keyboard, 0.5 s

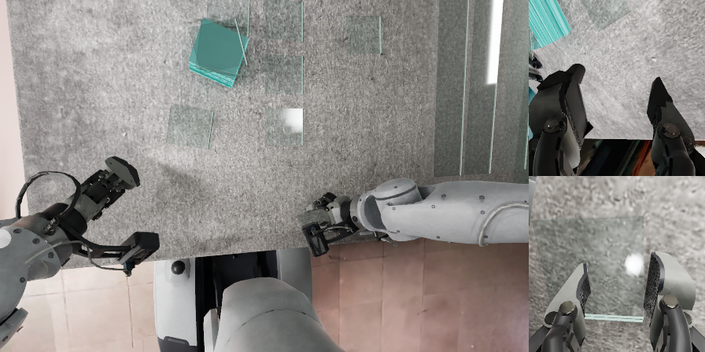R 286 696 -183, -32 91 -26, -38 13 92, 47. L -138 546 -59, 40 82 41, -58 57 -58, 47. Camera 711, 21 97 -11, 98 -21 0

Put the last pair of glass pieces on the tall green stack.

R> d7 s29 e10
